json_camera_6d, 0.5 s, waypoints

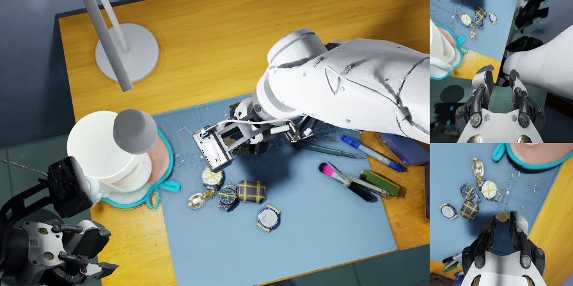R 33 0 793, -39 40 83, -50 -85 18, 29. L -152 155 588, 71 22 66, 44 60 -67, 31. Camera 826, 0 -24 -97
{"right": {"position": [0.033, 0.000, 0.793], "rotation": [-0.776, 0.343, -0.530, -0.499, -0.848, 0.181], "gripper": 0.029}, "left": {"position": [-0.152, 0.155, 0.588], "rotation": [0.548, -0.766, -0.336, 0.435, 0.604, -0.667], "gripper": 0.031}}

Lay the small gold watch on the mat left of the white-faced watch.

{"right": {"position": [-0.029, 0.057, 0.778], "rotation": [-0.776, 0.184, -0.603, -0.384, -0.897, 0.220], "gripper": 0.014}, "left": {"position": [-0.152, 0.155, 0.588], "rotation": [0.548, -0.766, -0.336, 0.436, 0.604, -0.667], "gripper": 0.031}}
